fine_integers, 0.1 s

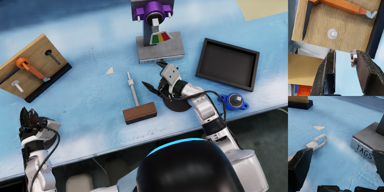R 343 -48 59, 71 65 -28, 68 -73 3, 82. L 283 357 116, 98 16 -11, -5 -33 -94, 22. Camera 80 40 720, 27 -6 -96, -23 -97 0
34265,-4821,5937,-20637,-8368,-15712,8180,28317,35727,11645,-15935,9560,-12633,2248

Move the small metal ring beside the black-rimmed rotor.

34263,-4820,5938,-20636,-8366,-15709,8180,26859,35779,12087,-18035,8663,-11935,2190
